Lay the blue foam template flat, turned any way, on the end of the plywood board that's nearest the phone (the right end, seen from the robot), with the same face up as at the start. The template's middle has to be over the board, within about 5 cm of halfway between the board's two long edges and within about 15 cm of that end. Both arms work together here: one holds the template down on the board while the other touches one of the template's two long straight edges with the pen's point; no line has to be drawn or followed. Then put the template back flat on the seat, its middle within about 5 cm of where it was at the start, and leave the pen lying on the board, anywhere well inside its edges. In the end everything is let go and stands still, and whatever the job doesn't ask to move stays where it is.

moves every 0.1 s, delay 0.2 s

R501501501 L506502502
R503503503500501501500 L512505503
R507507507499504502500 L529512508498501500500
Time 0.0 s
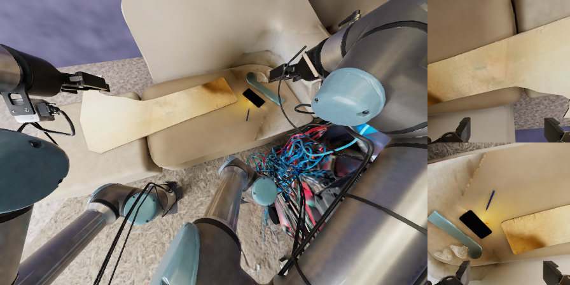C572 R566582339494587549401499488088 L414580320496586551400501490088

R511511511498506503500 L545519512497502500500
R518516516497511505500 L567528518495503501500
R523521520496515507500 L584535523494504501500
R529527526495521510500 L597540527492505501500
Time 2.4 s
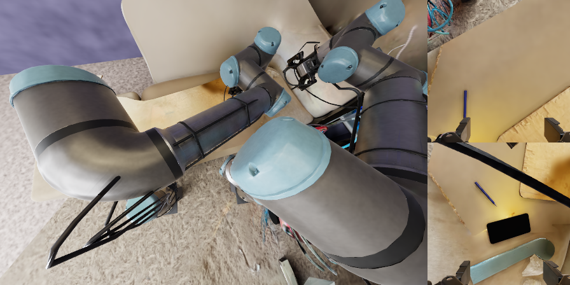C572 R601614370492595531450469581088 L548639356500600506402499522088

R502500501 L564569517496503501500
L547555512
L534543509
L521528505
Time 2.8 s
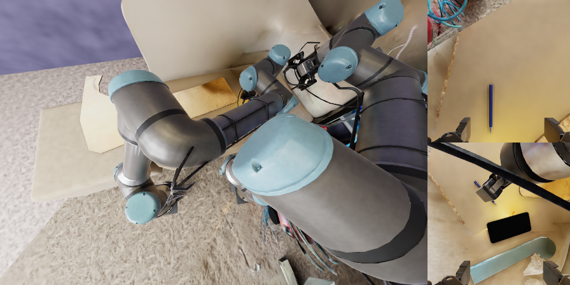C572 R601615371492595531450469581088 L567657361500600501403499525088

L513517503
L507509502
L504505501
L502503501
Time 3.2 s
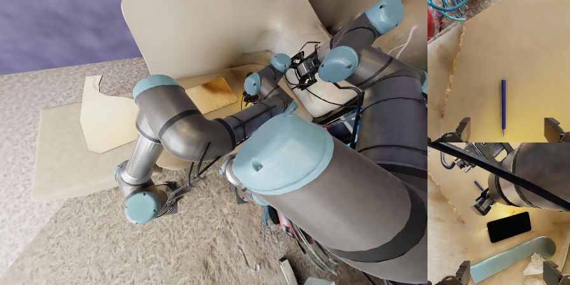C572 R602615371492595531451469581088 L573664363499600500403499526088

L501502500
hold
hold
hold
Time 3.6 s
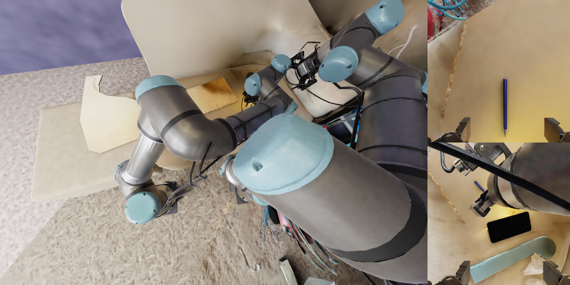C572 R602615371492595531451470581088 L574666363499600500403499526088

hold
L499506500500500500460
L499512500500500500460
L497528499500500500460
L496541499
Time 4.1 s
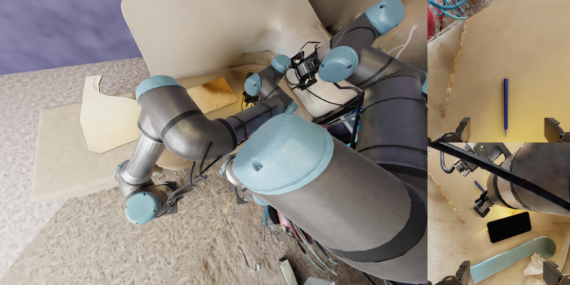C572 R602615371492595531451470581088 L574666363500600500403500526088

L496548499500499500460
L496551499500499500472
L497547499500499500485
L498541500500499500485
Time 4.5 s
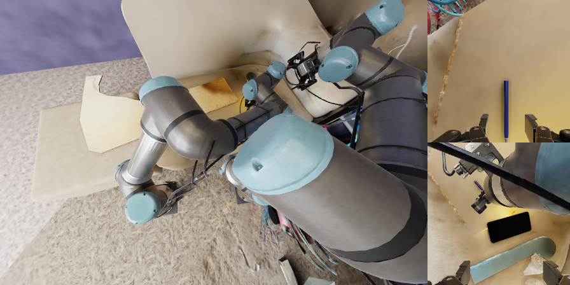C572 R602615371492595531451470581088 L574674363500600500403500526048

L498532500
L498524500
L498515500
L499509500
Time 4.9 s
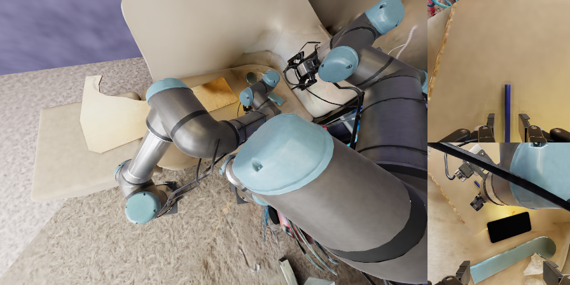C572 R602615371492595531451470581088 L574684363500600500403500525033

L499505500
L499503501
L498502500
L498502500
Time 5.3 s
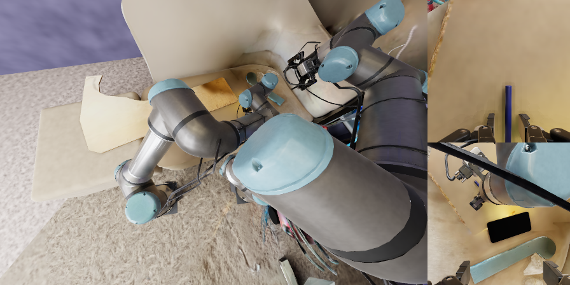C572 R602615371492595531451470581088 L574687363500600500403500525033

L498502500
L498502500
L498500500
L498497500
L498498500
L498498500
L498498500500500500468
L499498500500500500468
L499498500500500500468
L499498500
